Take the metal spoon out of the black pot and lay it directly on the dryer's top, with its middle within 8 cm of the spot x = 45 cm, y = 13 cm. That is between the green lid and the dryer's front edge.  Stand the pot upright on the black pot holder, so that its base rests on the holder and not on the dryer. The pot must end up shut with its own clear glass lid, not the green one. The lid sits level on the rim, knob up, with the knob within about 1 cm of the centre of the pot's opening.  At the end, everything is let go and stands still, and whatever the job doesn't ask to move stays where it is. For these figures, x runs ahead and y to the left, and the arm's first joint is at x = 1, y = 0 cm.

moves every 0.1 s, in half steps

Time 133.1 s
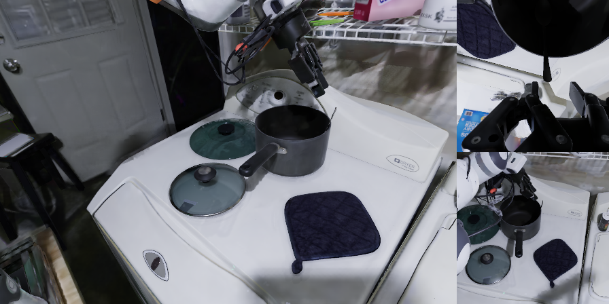C534 R549558382548583471544507590045e435479317

R504506502
hold
hold
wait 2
R507508496
R512518493
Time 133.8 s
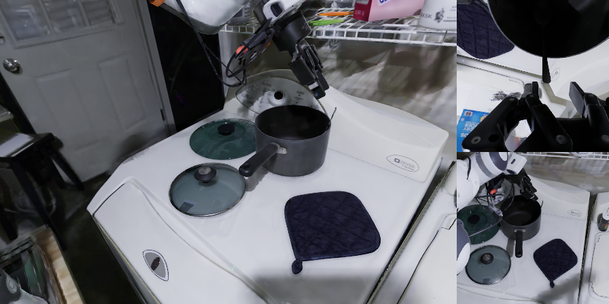C534 R550559382548583471544506590045e435480318

R524538485501500502500
R533558481500500504500
R535562480
R534558483
R530542488502500503500
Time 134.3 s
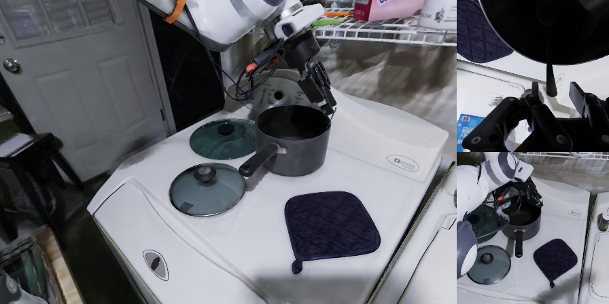C534 R554569378547583470544507589045e439483318

R526528493
R519514497
R517506501
R514502503
R514498503
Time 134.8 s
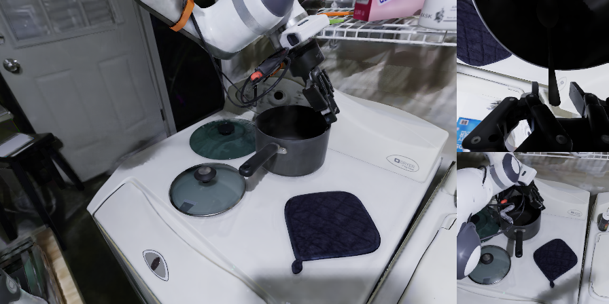C534 R556572377546584471544507589045e441484318

R513498501
R511498503
R511498503
R511498503
R511498503
R508500502
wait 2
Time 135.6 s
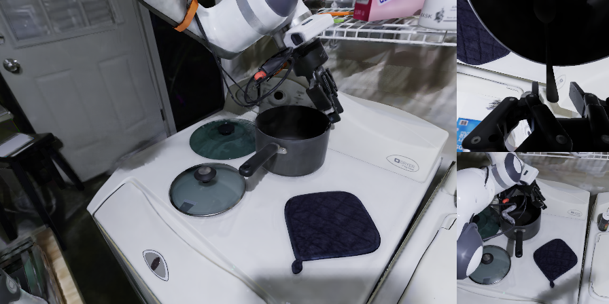C534 R558572377546584471545506589045e442485318

R497500502
R496498500
R494498499
R496498498
R498498497
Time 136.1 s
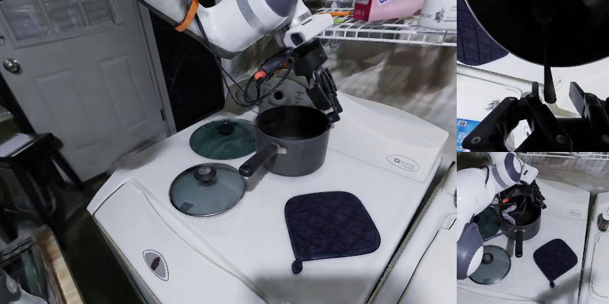C534 R558572378546584472544506589045e442485318

R497498495
R498498497
R496498498
R496498498
R496498498
R496498498
R496498498
R496498498
R496498498
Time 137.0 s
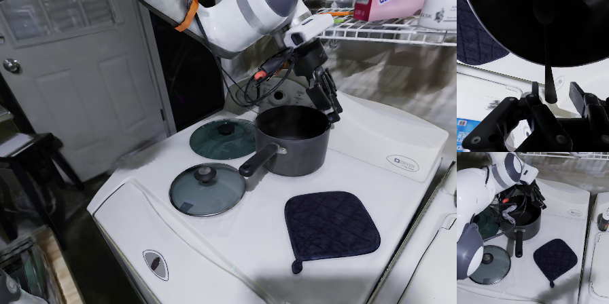C534 R558572378546584471544506590045e442485318

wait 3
R497498495
R494498490
R494498490501500502460
R494500490501500502460
R494502490499500503460
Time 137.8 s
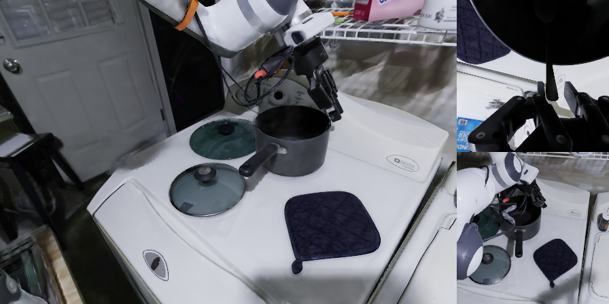C534 R558572377546584471544507589027e442485318

R493502493499500503469
R491504494501500502478
R492504495501500502485
R492504495501500502485
R493502497501500502485
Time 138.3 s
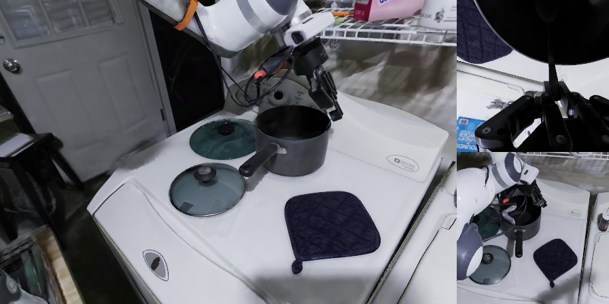C534 R558572377546584470544507589016e442485318

R494502499
R496502500
hold
hold
hold
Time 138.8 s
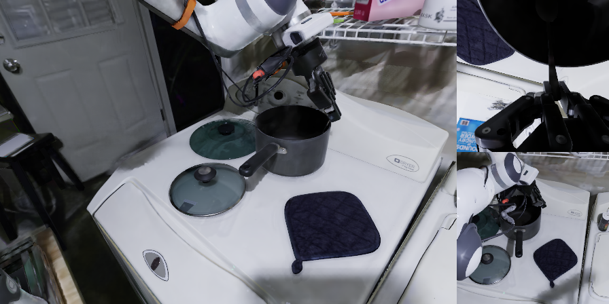C534 R557572376545584471544507589016e441484317

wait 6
R504502502
hold
hold
hold
hold
hold
R498488501
R497472502
R492434505
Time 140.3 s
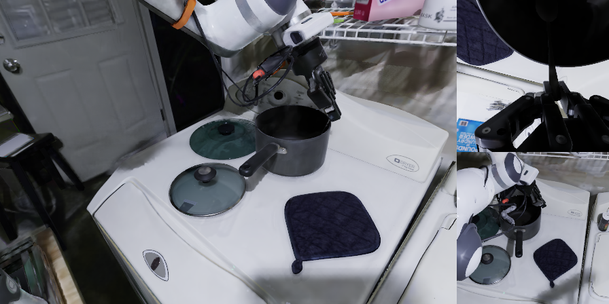C534 R557571377545584471544507590016e440483317

R486394509
R481354512
R474328512
R460318516496502505490
R450320518498502508490
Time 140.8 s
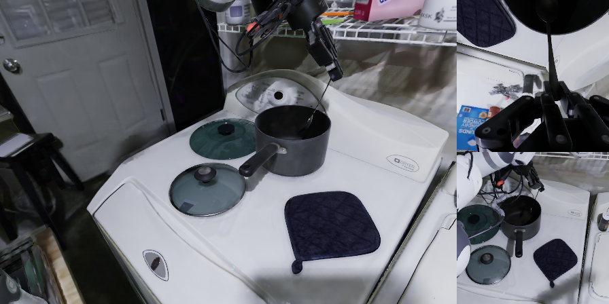C534 R554546379546584473543505590016e434478316

R410372522503498524490
R373422523510496539490
R347484523513494551490
R335524519516492556490
R330550512516492559490
